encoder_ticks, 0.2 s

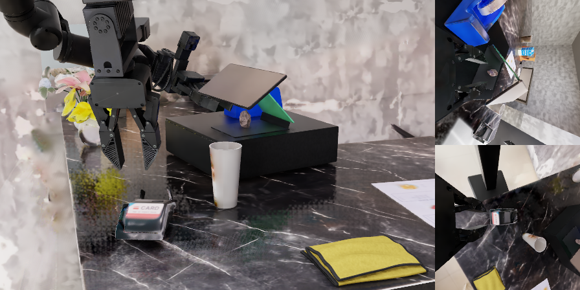R joints -58 -73 77 -144 -61 66 4, 264 -172 167, 11 29 -95, 95 -32 1, 39. L joints -17 34 1 -57 18 -1 -70, 522 326 151, 54 -76 -35, -78 -61 14, 55. Camera 225 -1017 416, 20 94 -26, 98 -21 -1
1392,1216,2921,413,1351,2795,2096,39,1852,2437,2057,1394,2254,2036,1257,55

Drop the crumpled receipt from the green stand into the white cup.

1392,1216,2921,413,1351,2795,2096,40,1809,2401,2029,1437,2230,2018,1278,50
